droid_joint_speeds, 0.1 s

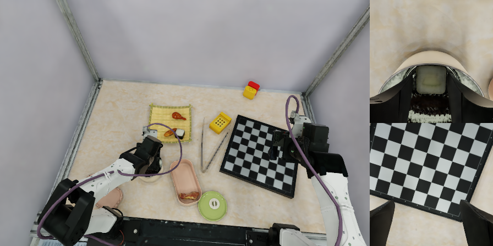R joints -1 65 65 -49 -1 -2, 286 -308 204, 64 1 -77, 1 -100 -1, 86. L joints -27 78 38 -18 -15 -23, 273 203 40, 57 1 -82, 1 -100 0, 46. Camera -81 45 943, 53 2 -85, 8 -100 2

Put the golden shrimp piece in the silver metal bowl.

[0.00, 0.00, 0.00, 0.00, 0.00, 0.00, 0.00, 0.00, -0.04, 0.19, -0.31, 0.00, -0.11, 0.48]
